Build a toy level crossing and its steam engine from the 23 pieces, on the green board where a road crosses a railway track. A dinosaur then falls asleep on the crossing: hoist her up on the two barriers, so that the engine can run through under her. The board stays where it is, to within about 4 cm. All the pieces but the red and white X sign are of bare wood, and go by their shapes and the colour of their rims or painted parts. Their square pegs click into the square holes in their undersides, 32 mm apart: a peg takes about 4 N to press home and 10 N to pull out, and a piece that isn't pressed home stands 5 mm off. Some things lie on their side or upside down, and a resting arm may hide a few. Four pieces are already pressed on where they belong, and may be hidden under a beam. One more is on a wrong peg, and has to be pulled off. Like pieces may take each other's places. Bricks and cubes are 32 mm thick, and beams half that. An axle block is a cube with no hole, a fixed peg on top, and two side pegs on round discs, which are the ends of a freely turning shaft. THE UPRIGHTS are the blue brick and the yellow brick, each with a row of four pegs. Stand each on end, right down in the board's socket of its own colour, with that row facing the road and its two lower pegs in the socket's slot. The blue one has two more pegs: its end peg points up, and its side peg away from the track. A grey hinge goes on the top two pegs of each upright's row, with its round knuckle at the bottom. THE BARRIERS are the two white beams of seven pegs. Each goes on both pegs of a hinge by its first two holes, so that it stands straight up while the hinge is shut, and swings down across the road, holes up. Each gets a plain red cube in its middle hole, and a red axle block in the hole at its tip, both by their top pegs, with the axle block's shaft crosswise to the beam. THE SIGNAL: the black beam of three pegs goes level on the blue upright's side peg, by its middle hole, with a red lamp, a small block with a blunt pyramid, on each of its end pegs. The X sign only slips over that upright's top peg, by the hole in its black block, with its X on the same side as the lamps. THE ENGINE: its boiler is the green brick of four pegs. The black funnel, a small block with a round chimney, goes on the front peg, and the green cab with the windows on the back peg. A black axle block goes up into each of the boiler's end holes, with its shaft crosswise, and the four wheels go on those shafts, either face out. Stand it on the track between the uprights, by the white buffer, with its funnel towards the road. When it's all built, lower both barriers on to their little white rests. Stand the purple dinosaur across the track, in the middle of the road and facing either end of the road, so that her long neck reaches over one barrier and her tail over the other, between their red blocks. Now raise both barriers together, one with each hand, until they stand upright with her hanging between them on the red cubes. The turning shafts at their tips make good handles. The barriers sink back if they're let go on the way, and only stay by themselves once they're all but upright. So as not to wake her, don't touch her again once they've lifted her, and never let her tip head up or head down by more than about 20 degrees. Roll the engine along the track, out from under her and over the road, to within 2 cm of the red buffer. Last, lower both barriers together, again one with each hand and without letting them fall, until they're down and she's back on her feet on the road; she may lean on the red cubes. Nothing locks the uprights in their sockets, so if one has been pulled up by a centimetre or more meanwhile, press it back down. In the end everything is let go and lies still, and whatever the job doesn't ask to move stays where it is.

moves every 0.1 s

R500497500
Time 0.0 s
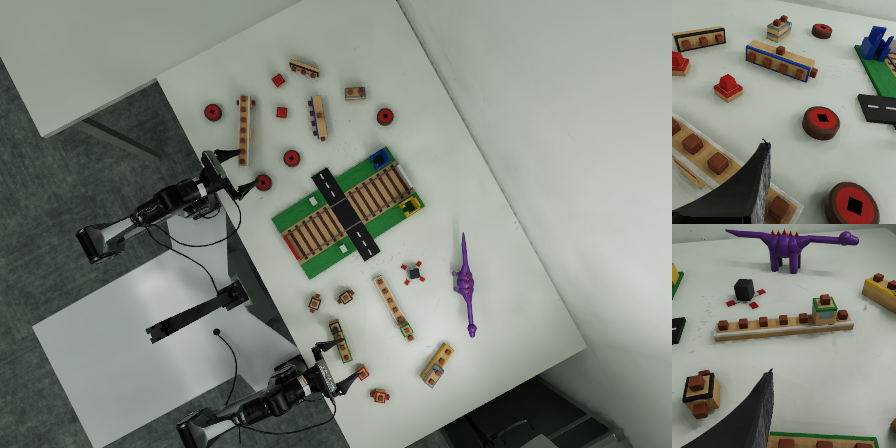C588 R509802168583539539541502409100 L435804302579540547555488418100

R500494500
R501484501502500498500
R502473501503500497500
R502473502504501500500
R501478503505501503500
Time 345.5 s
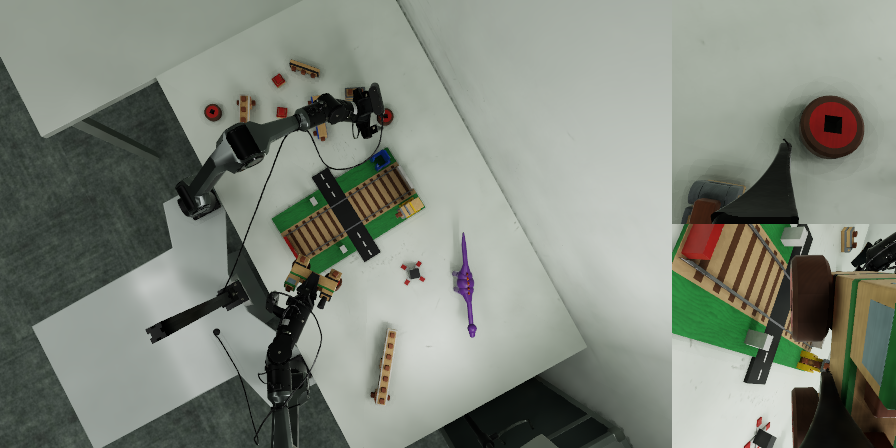C588 R484788225536551578516414548031 L529820344562577515523500403076

R504500497
R503501498
R503501499
hold
hold
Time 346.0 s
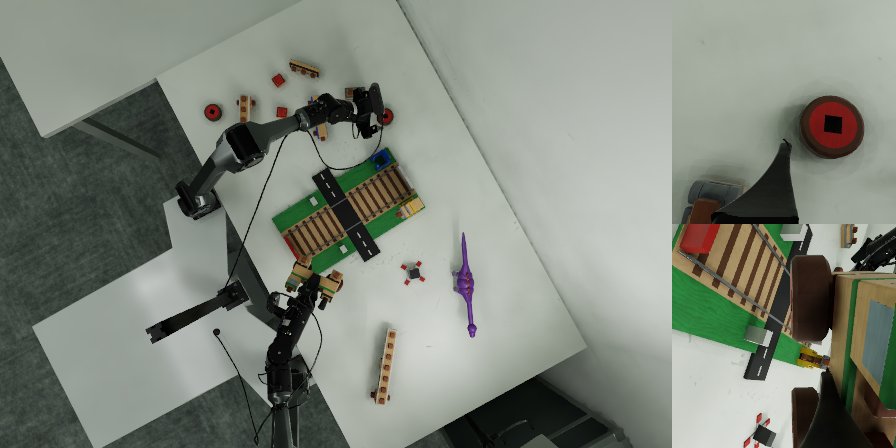C588 R484788224537551578516414548031 L529820344562577515523500403076

hold
L505506501
L510511502
L514515504
L515517503
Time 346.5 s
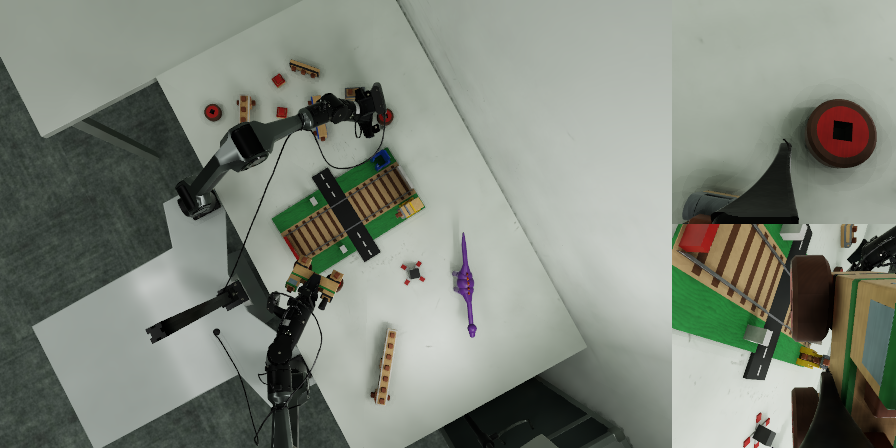C588 R485788224537550578516414548031 L532824346562577516524500403076

L514515502
L512513501
L512510499
L511508498
L508504498
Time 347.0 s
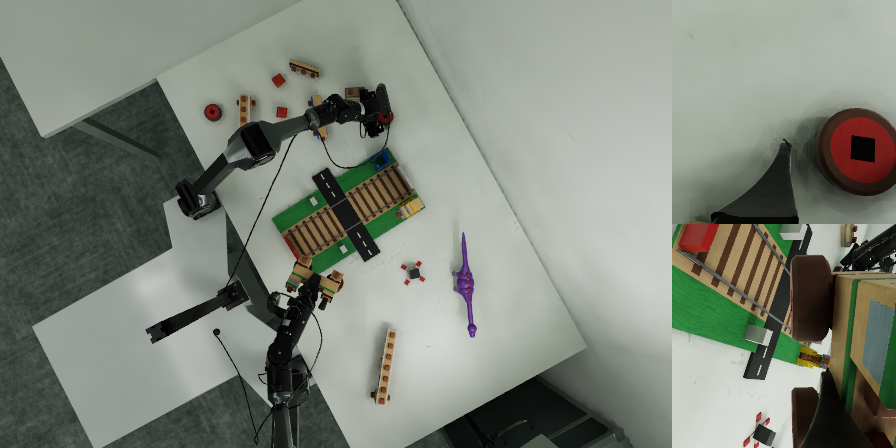C588 R485788224537551578516414548031 L535829347562577516524500403076

L506501498
L504499498
L504499497
L503499497499501499460
L503499497499501499460
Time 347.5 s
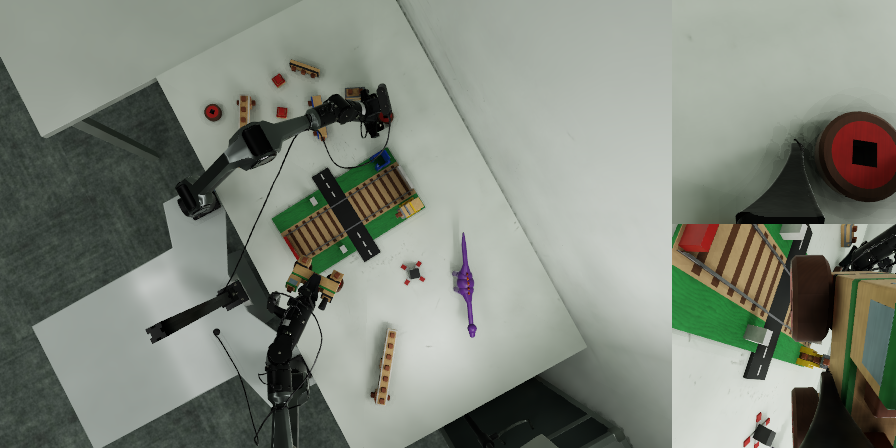C588 R485788224537551578516414548031 L536830347562577516525500403057

L503499497500501500460
L502500498500501500460
L501500498500501500460
L500500499500501500460
L499489499
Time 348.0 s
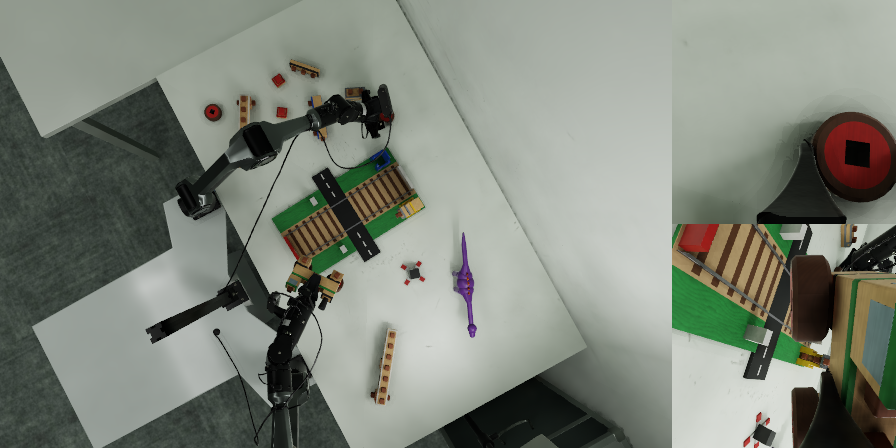C588 R485788224537551578516414548031 L536829347563576515524500403051

L499477499
L499465489498501500490
L500453479497502499490
L500447464495503498490
L500447453494504498490
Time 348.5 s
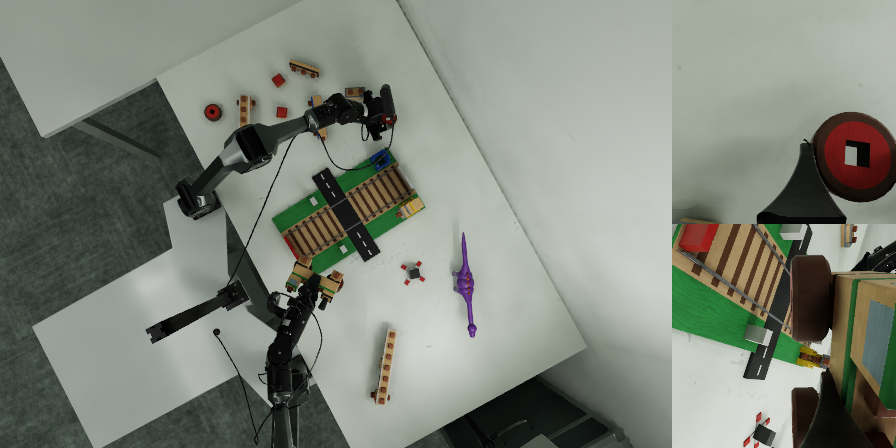C588 R485788224537551578516414548031 L537816340564576511521496402051

L495451446493505498490
L491457443492506499490
L487461442492506500490
L485462442492506500490
L484467447492505500490
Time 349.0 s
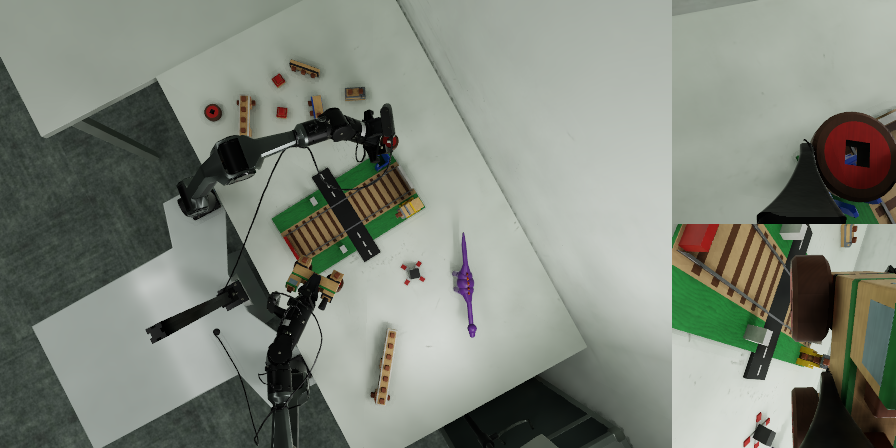C588 R485788224537551578516414548031 L535799317566575499512488401051

L484472453493504500490
L484476459493504500490
L482478460493504501490
L481479460493504501490
L480478460493504501490
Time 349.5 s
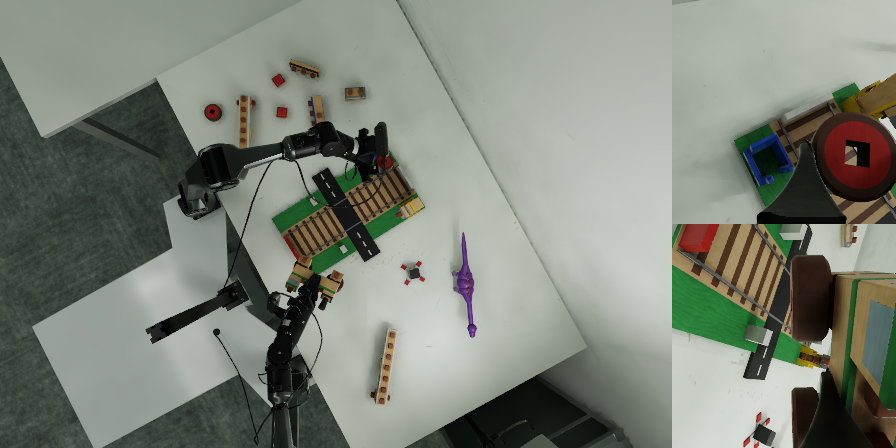C588 R485788224537551578516414548031 L530789301566574489506481402051

L485485472495503500490
L484486473495503501490
L481486470495503501490
L477483464494504501490
L483487472495503501490
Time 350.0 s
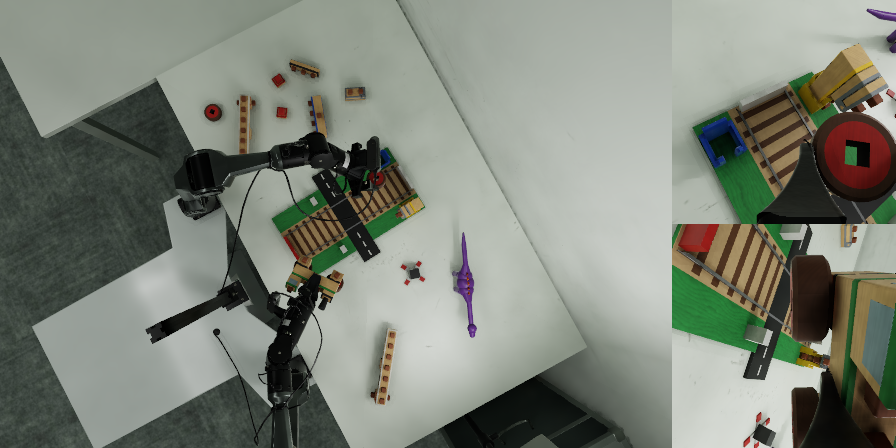C588 R485788224537551578516414548031 L524783289565573482501476403051

L481487472495503501490
L478487470495504501490
L473486465494505501490
L480489474495503501490
L479490474495503501490
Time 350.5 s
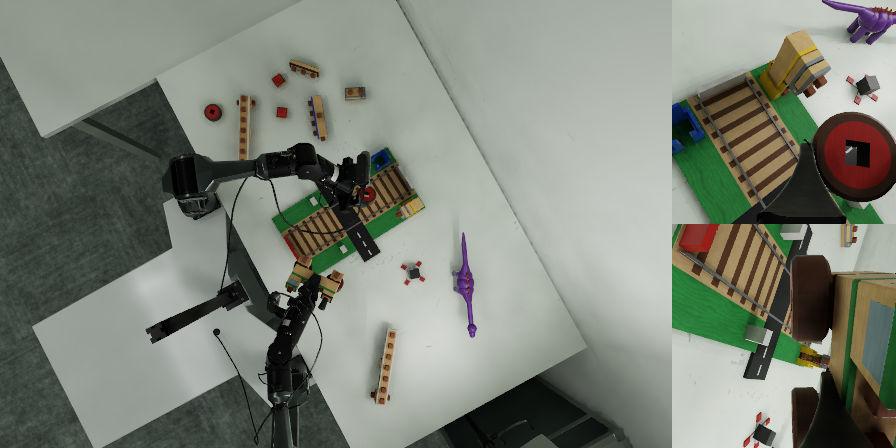C588 R485788224537551578516414548031 L517777278564572475496471404051

L476490472495504502490
L470488466494505502490
L467487464493505502490
L466488464493505502490
L466489465493506502490
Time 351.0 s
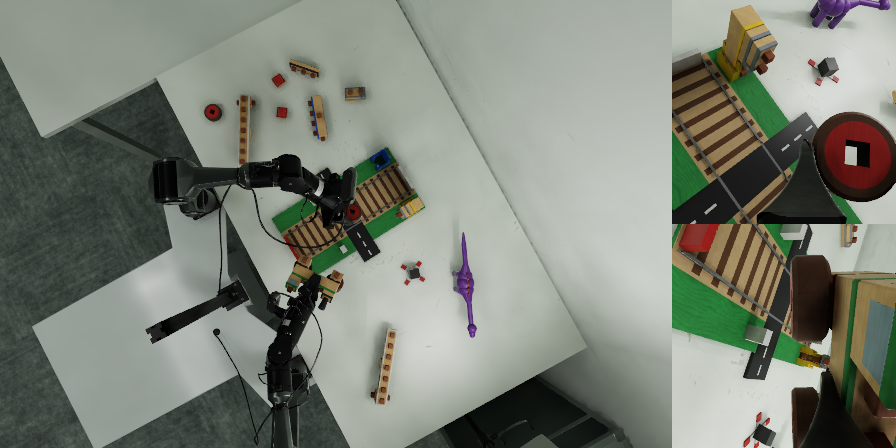C588 R485788224537551578516414548031 L507772265562571466489465407051

L475493476495504502490
L474495477495504502490
L470495476495504502490
L464495470494505502490
L473496478496504502490
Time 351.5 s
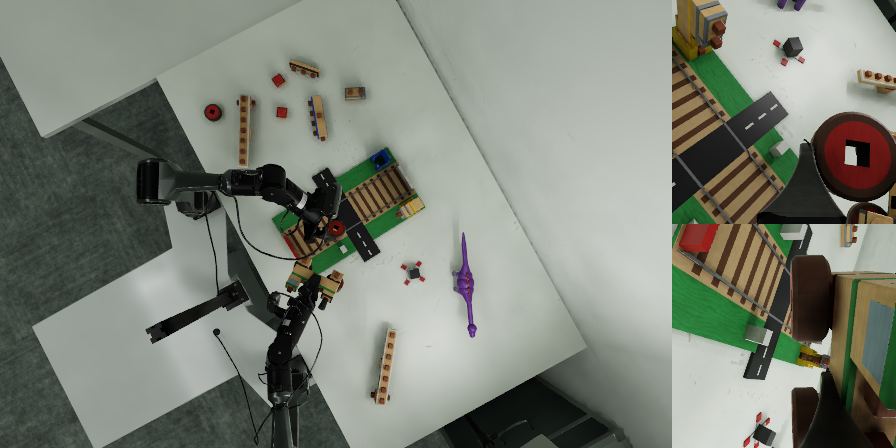C588 R485788224537551578516414548031 L497770255559569458484459410051

L472497479495504502490
L469498478495504503490
L462498473494506503490
L461499472494506503490
L464501475495505503490
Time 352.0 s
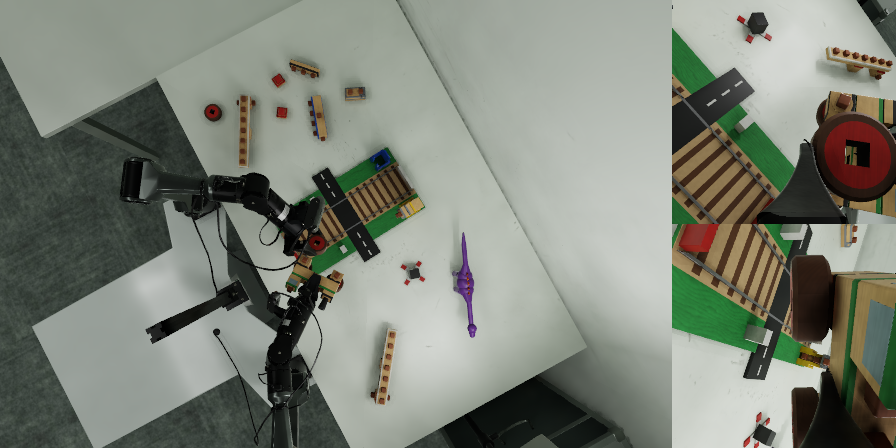C588 R485788224537551578516414548031 L485768245554567450478454414051

L468502480495504502490
L474502484496503502490
L481502489497502501490
L486503491
L489504493497500501490
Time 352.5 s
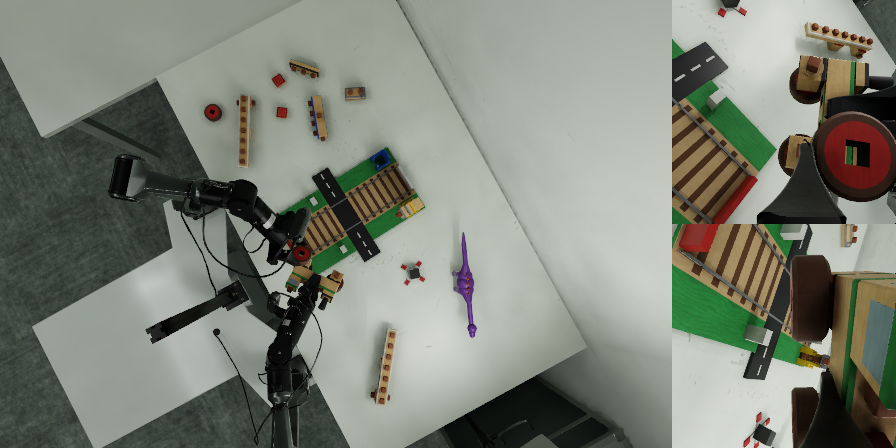C588 R485788224537551578516414548031 L476769239550567445475451417051

L491504494
L492503495
L492503495498500500490
L493503496
L493503496
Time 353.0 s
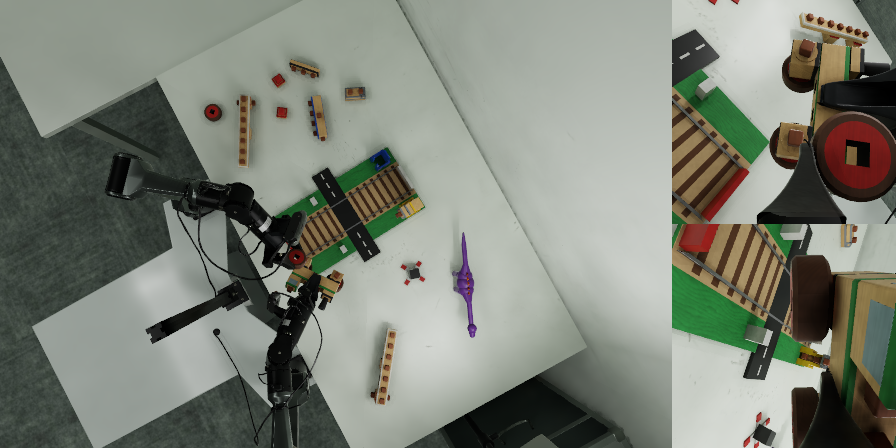C588 R485788224537551578516414548031 L473771237549567444475449418051

L495502497
L497500499
hold
hold
hold
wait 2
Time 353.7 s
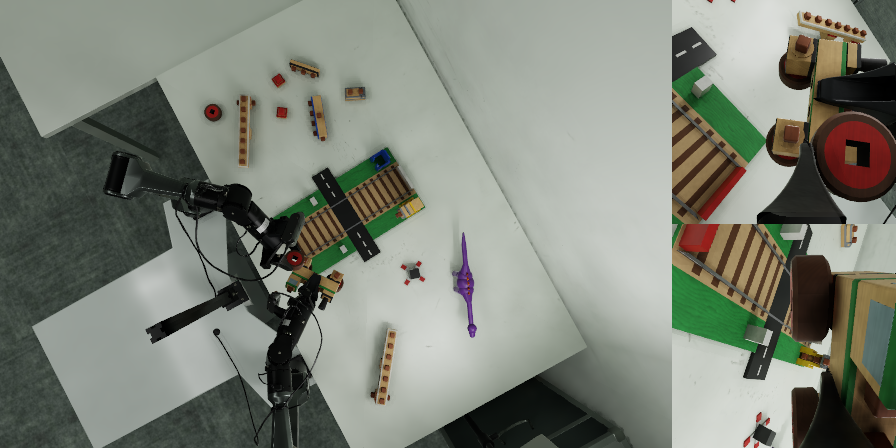C588 R485788224537551578516414548031 L472771236549566443474449418051

hold
hold
hold
L506508502
L511515504501499500490
L512516504
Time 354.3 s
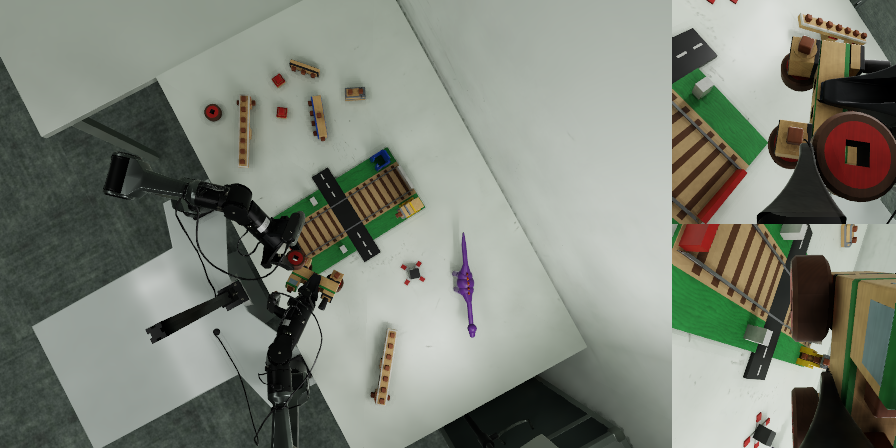C588 R485788224537551578516414548031 L473773237550565443475448418051

L512518505
L511517504501499501490
L510516503
L509515503501499501490
L507512502
